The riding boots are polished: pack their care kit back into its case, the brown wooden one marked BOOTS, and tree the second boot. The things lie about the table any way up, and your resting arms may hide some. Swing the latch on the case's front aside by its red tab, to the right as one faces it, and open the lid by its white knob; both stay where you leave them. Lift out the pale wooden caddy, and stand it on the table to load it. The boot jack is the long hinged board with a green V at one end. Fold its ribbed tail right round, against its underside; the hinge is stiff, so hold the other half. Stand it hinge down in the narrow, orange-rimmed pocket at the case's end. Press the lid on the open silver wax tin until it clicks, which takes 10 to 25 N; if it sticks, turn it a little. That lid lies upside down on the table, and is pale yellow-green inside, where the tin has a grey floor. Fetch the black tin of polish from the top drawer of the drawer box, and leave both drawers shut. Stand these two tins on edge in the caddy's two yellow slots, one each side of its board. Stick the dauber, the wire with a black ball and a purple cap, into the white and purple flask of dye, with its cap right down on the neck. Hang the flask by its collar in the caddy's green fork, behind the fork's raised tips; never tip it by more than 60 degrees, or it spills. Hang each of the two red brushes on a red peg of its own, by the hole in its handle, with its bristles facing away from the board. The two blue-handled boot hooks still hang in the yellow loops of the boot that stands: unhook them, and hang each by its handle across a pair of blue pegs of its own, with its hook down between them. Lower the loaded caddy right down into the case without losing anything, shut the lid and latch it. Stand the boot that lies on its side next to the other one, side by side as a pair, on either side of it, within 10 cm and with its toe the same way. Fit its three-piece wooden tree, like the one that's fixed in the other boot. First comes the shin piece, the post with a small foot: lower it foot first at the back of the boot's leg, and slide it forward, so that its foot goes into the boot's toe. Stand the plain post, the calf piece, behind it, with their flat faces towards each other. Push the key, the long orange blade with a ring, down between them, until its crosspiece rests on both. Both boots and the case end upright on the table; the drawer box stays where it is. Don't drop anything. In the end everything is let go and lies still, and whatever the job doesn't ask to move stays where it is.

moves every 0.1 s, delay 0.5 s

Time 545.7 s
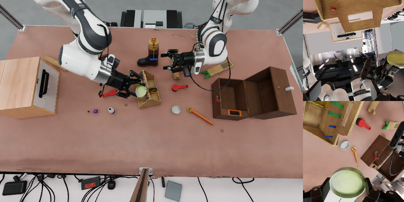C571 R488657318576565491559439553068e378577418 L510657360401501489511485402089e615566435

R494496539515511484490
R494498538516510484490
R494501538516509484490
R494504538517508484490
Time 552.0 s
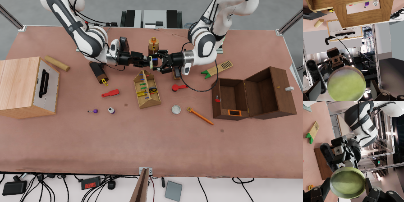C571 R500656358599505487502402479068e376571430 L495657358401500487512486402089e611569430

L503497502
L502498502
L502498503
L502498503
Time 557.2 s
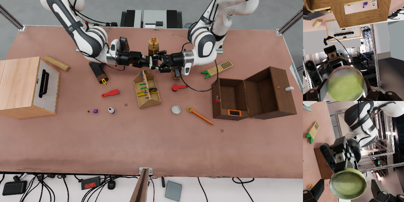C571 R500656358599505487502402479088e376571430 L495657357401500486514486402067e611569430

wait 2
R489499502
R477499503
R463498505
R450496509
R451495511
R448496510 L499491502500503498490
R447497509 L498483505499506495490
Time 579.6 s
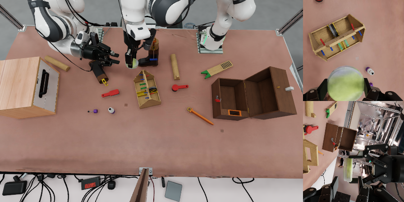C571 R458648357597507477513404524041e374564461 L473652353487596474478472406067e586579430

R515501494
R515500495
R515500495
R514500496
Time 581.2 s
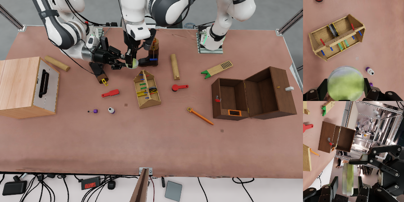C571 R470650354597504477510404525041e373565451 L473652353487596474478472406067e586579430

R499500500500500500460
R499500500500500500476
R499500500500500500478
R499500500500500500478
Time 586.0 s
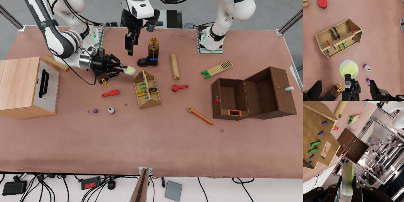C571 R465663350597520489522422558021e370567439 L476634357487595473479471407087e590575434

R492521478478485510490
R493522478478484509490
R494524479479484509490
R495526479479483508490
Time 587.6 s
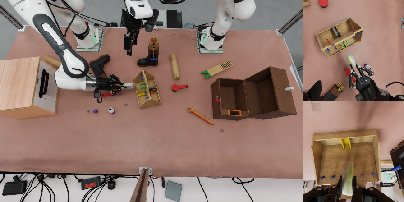C571 R460695341581555518482495598021e368580411 L475634358487596474478472406087e589575433

R530511496
R524506494
R523506494
R522507494
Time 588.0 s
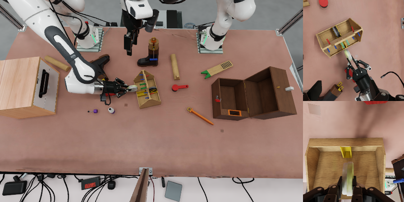C571 R465705341580556520477498597021e370586404 L475634358487596474478472406087e589575433

R521508494
R519508493
R515509492
R511510491499503500490
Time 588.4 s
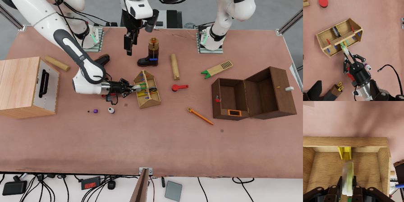C571 R472708343579557521475499597021e373589402 L475634358487596474478472406087e589575433

R509511491499503500490
R508511491499503499490
R509511491499503499490
R509510491499503499490
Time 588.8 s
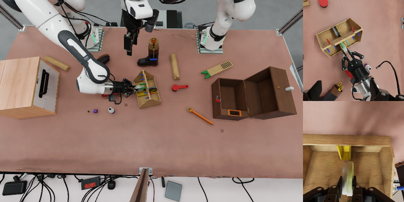C571 R476710344579558521474499597021e375590401 L475634357487596474478472406087e589575433

R508507491
R508505491
R508503491
R508502491498502499490
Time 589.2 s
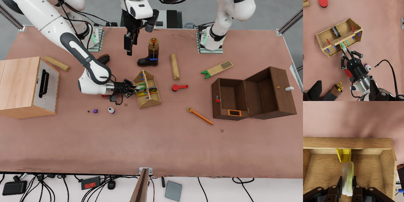C571 R476713344579558521475499597021e375592400 L475634357487596474478472406087e589575433

R508502491
R508502491
R507502493
R504502495
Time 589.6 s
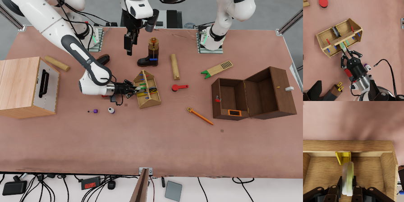C571 R476714344579558521475498597021e375593399 L475633357487596474478472406087e589575433

R502501497
hold
hold
hold
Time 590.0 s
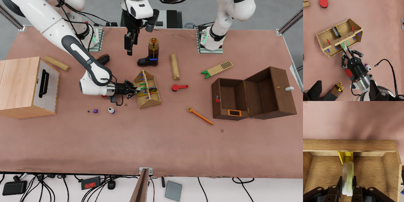C571 R477714343579558520476499597021e376594398 L475634358487596474478472406087e589575433

R498500501
R498500501
R498500501
R498500501
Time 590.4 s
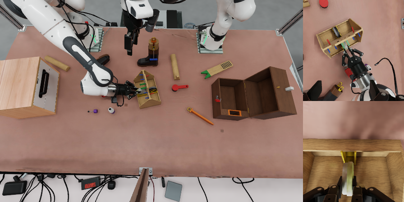C571 R479715341580557519477500597021e376595398 L475634358487596474478472406087e589575433

R498499501
R499499502
R499499502
R499499502
R500499502
R501498502501498500490
R501498502
R501498502
R501498501
R500498501
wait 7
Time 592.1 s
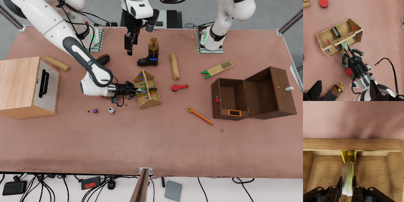C571 R479715341580557520476500597021e376595397 L475634358487596474478472406087e589575433

hold
hold
hold
R500503500
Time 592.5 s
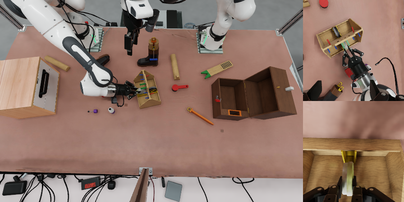C571 R479714341579557521475500597021e376595397 L475634358487596474478472406087e589575433

R500506500
R500507500
R501510500
R501512500
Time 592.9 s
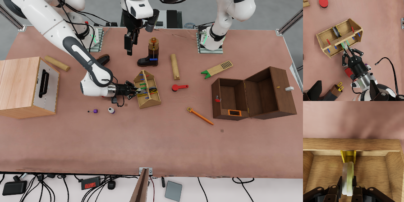C571 R479714341579557521475499597021e376595397 L475634358487596474478472407087e589575433

R502512500
R502511499
R502508498
R502506497
R502506497
R502506497
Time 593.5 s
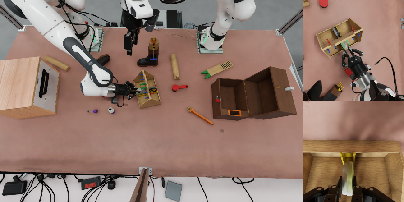C571 R478716342579558521475499597021e377595397 L475634358487596474478472407087e589575433

R502506498
R501505498
R501505499
R500504499
hold
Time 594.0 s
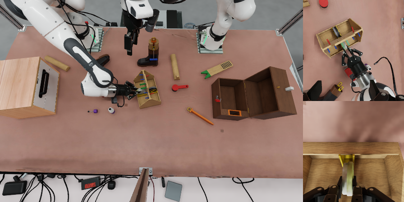C571 R478717342579557521475498597021e377596397 L475634358487596474478472407087e589575433

R501498499
R501496500
R501496500
R501496501
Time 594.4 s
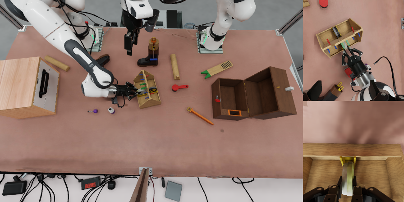C571 R479718342579557521475499597021e377597396 L475634358487596474478472407087e589575433

R500496501
R500496501
R499497501
R499497500
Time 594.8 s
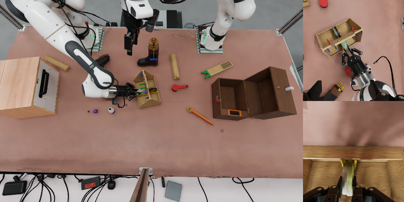C571 R479719341579557521475499597021e377598395 L475634358487596474478472407087e589575433

R499497500
R499501500
R499504500
R499506500
R499509500501500500490
R499512500
R499515501
R499515501
R499514501
R500512500
R500510500
R500509499
R500507499
R500505499
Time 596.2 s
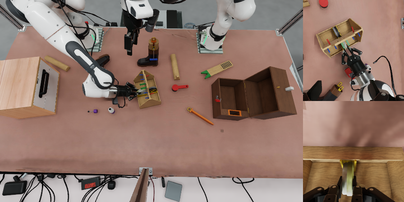C571 R479720341579558521475499597021e377598395 L475634358487596474478472406087e589575433

hold
hold
hold
hold
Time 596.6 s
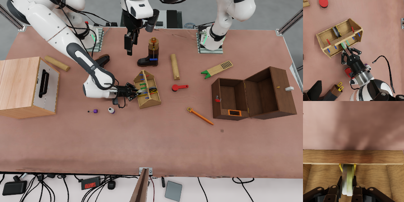C571 R479722342579557521475499597021e377599394 L475634358487596474478472406087e589575433

hold
hold
hold
hold
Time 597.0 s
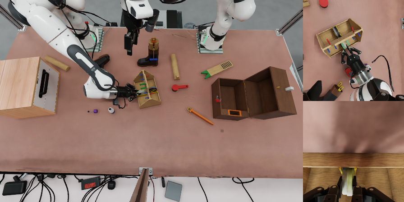C571 R479723341579557521475499597021e377600393 L475634358487596474478472406087e589575433

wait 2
R500498501501499500514
R500499501501499500513
R500499501501500500513
R499500501501500501506
R499501502
R499501502
R499501501
hold
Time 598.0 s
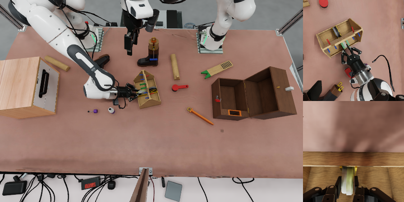C571 R479723341579557522475499597031e377600393 L475634358487596474478472406087e589575433

hold
hold
hold
hold
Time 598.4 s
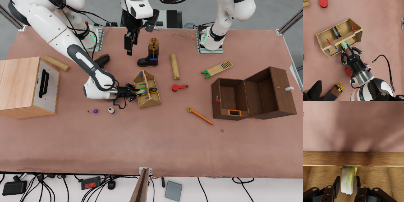C571 R479722341579557522474499597034e377600394 L475634358487596474478472406087e589575433

hold
hold
hold
R494495499 L509509500
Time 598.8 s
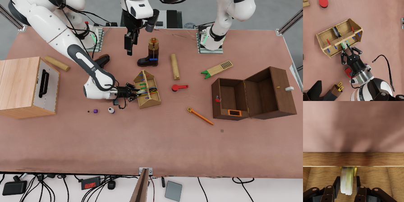C571 R479723341579557522475498597034e377601394 L475634358487596474478472406087e589575433

R488491497 L518518499501499500500
R484488496 L528527500502498500500
R482484496 L537531501503497500500
R481482497 L542532504504497500500
R484484500 L534521506503498500500
R484485502 L534521507503498499500
R483486504 L534522507503498499500
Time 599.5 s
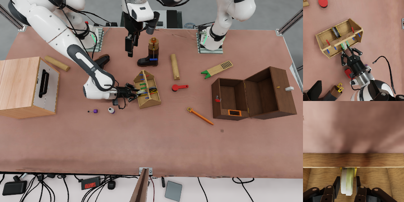C571 R478723341579558522475498597034e377600394 L476637357487596474479472406087e590575433

R481485504 L536527507503497499500
R482487505 L530522506503498500500
R482487505 L532523505503497500464
R483487505 L533523505503497500464
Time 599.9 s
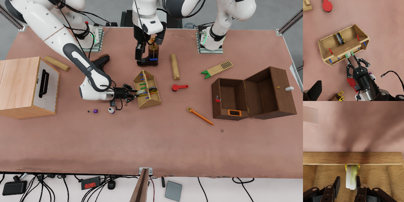C571 R475720338579557522475498597034e376599394 L485647355488597477482476405087e595572434

R483487505 L536527505504496500464
R485488505 L530520506503497500481
R488490506 L531521506503497500500
R491492507 L531522506504497499500
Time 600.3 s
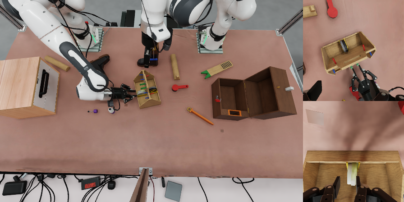C571 R472718337579557522475498597034e375597395 L494655355490598480485479403087e599570436

R492494508 L534526506504497499500
R493495508 L528520505503498499500
R493495506 L529521504503497500500
R496495504 L530522505504497500500
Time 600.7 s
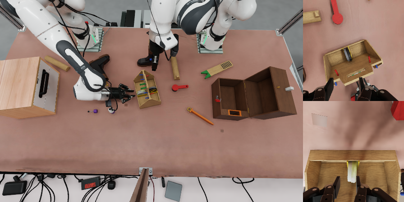C571 R469716336579557522475498597034e373596396 L503664355492598483490482402050e602569437

R498496502 L533525505504496500500
R501497501 L527519504503497500500
R503499500 L528520504503497499500
R503501499 L529521505503497499500
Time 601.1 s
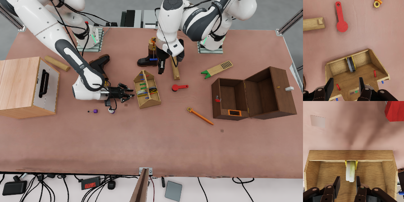C571 R468715337579558522475497597034e373594397 L511673355494599487494486401050e604569437

R502502498 L532524505504497499500
R501502498 L525519504503498500500
R501502498 L526520503503498500500
R501502498 L527522503503498500500
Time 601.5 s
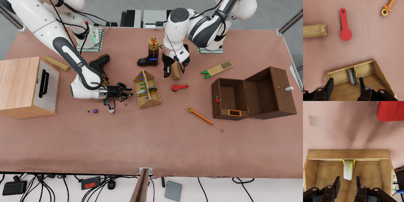C571 R466714339579558522475497597034e372593398 L520681355496599490499490400050e605568436

R501502498 L530526503503498500500
R501502498 L524521503503498500500
R501502498 L524523502502498499500
R501502498 L524526501502498499500
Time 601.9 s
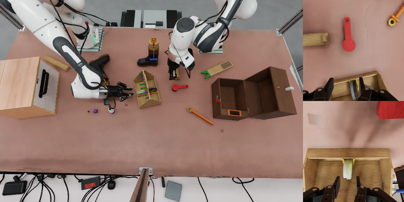C571 R467713339579557522475497597034e372593398 L528689355498600494503494400050e605568435

R501502498 L527530500503499499500
R501502498 L521526499
R501502498 L520526498
R501502498 L517523498501500500500
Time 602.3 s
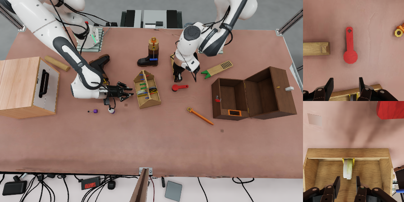C571 R467713339579557522475497597034e372593398 L537696355499600496506497400050e606568434

R501502498 L515521499
R501501497 L513519500
R501501497 L510516500
R501500497 L505510499
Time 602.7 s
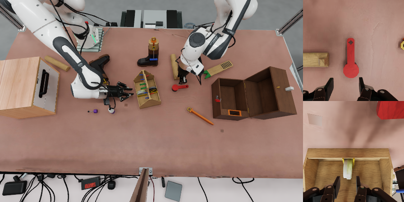C571 R467713339579557522474497597034e372593398 L547704355500600499509499400050e607569432

R501499498 L504508499
R501499498 L502507499
L503508499
L503509499
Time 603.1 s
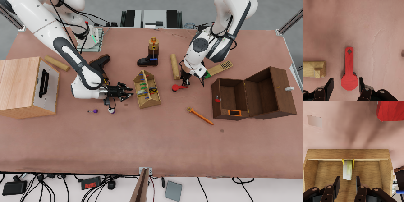C571 R467714339579558522474497597034e372593398 L553711355500600499511499401050e606570430

L504509499
L503509499
L501507499
L499505499
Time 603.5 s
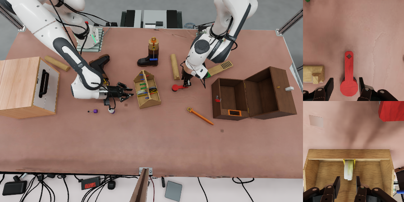C571 R467714338579557522475498597034e372593398 L555713355500600499511499401050e606570429

L498503499
L497502499
L497501499
L497501499
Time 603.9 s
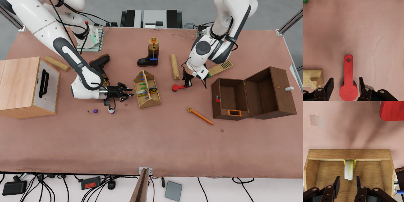C571 R467714338579557522475498597034e372593398 L557715355500600499511499401050e606570429

L497500499
L497500499
L497500499
L497500499
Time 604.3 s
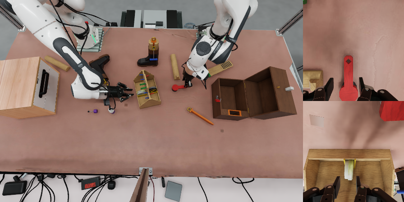C571 R467714338579557522475498597034e372593398 L557716355500600500510500401050e606570428

L498500499
hold
hold
hold
hold
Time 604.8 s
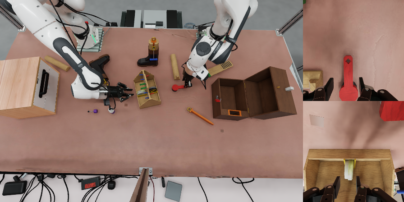C571 R467714338579557522475498597034e372593398 L557716355500600500509500400050e606571428

hold
L500509501
L500518500
L500518500
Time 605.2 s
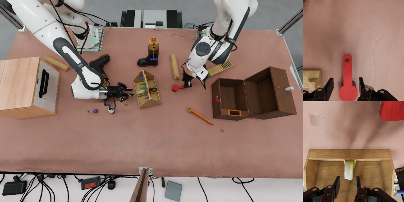C571 R467714338579557522475498597034e372593398 L557716355500600499509499400050e605571428

L500522499
L500521498
L500519498
L499516498
L499513498
L499510497
L499509497
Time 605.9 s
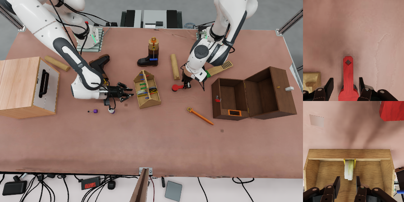C571 R467714338579557522475498597034e372593398 L557721355500600500510500400050e603573425

L500509498
L500510498
L500508499
L500506498
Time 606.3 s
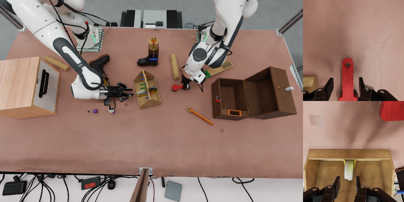C571 R467714338579557522475498597034e372593398 L557726355500600500510500400050e601575422

L500503498
L500501498
hold
hold
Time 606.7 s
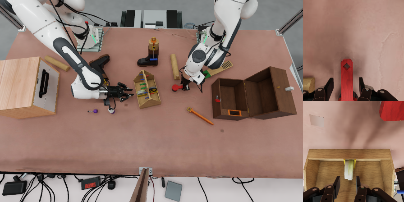C571 R467714338579557522475498597034e372593398 L557728355500600500510500400050e600576421

hold
hold
hold
L501500501501500500460
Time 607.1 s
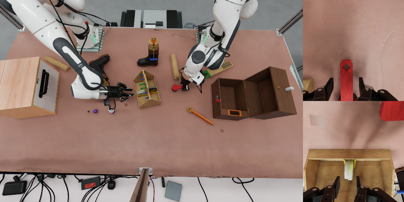C571 R467714338579557522475498597034e372593398 L557730355501600500509500400050e599577420

L501500501501500499460
L501500501501500499460
L500500501500500499468
L500500501500500499478
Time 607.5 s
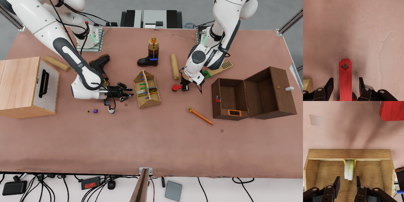C571 R467714338579557522475498597034e372593398 L556730354500600500509500400050e599577420

L500500501500500499478
L500500501500500499478
hold
hold
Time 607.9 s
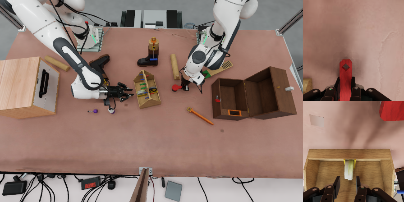C571 R467714338579557522475498597034e372593398 L557730354500600500509500400022e599577419

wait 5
L502500500
L502500499
L502500499
L502500499
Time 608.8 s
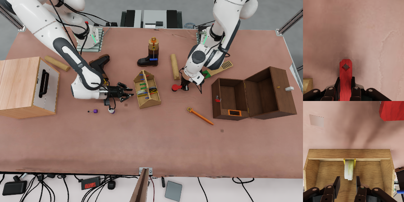C571 R467714338579557522475498597034e372593398 L556730355500600500509500400022e599577420

L502500499
L502500499
L502500499
L502500499
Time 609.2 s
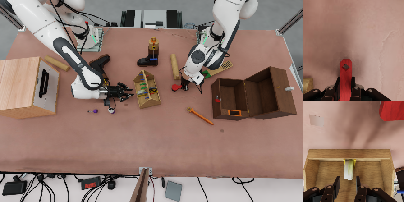C571 R467714338579557522475498597034e372593398 L556730355500600500509500400022e599577420

L502500499
hold
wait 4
R501489500499502499500 L500489501
R502477499499503498500 L500478501
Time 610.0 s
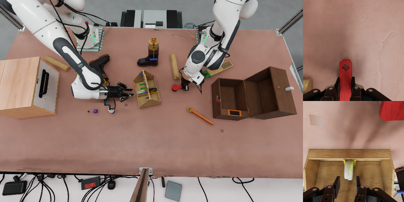C571 R467714338579557522475498597034e372593398 L557730355501600500509500400022e599577420

R503456498499506496500 L498464500
R502438498498509495500 L494450499500500502490
R500426499497511493500 L482442495500502505490
R496421503497513493500 L473440492501503507490
R493421507496514493540 L462438487502506510490
R491424508496514492540 L453437484503508513490
R489426509495515491538 L447436482504509517490
